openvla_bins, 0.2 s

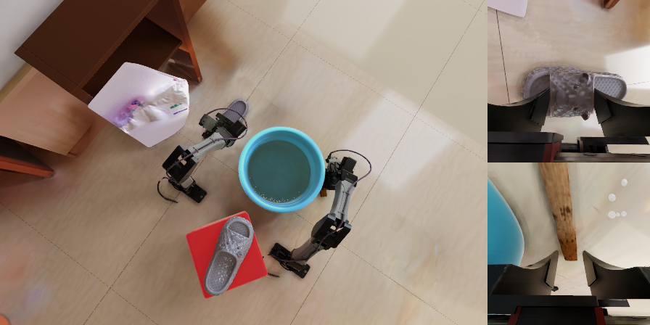R 404 119 1312, -10 6 99, 99 5 9, 53. L -128 -179 1324, -45 -51 73, 60 -78 -18, 86. Camera 1341, 1 -17 -99

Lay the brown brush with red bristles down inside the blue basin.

128 128 128 128 128 128 158 128 128 127 128 128 127 136
